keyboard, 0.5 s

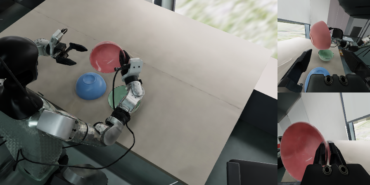R -63 819 808, -29 -29 91, 89 28 37, 7. L -228 822 799, 93 -6 -36, -36 -12 -92, 81. Camera 1022, 0 80 61, 100 0 0

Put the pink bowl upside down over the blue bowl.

R> a8 r1 w7 i2 q2 l1 x7 L> d3 r1 w1 k3
